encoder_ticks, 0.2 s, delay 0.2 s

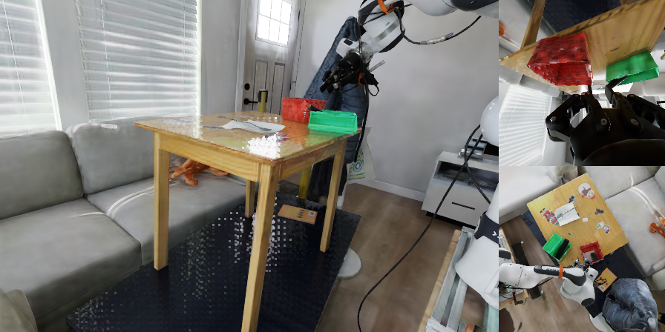R joints -47 24 10 -82 40 85 -116, 582 -233 128, 20 71 -67, -97 26 -1, 33. Camera 79 701 146, 64 -70 -32, -72 -69 7
1514,2321,2159,1115,2503,3019,727,33

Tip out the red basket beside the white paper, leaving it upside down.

1488,2437,2175,1254,2531,2921,649,32
